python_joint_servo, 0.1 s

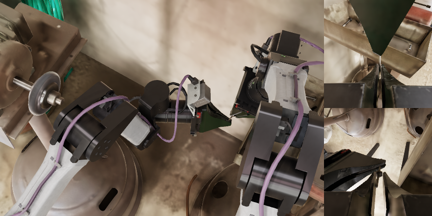R joints -11 115 80 -41 -18 4, 392 -229 1028, 28 26 -93, -18 -93 -31, 11. L joints -34 152 78 75 53 -7, 383 -211 986, 6 -100 1, -99 -6 11, 3. Camera -60 -99 1907, 45 5 -89, 11 -99 0
right.servo_j([-0.190, 2.008, 1.400, -0.723, -0.307, 0.071])
right.gripper.move(0.011)
left.servo_j([-0.588, 2.661, 1.363, 1.312, 0.919, -0.116])
left.gripper.move(0.003)

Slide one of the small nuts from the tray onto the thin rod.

right.servo_j([-0.179, 2.001, 1.373, -0.698, -0.285, 0.056])
right.gripper.move(0.000)
left.servo_j([-0.585, 2.663, 1.366, 1.301, 0.924, -0.118])
left.gripper.move(0.000)
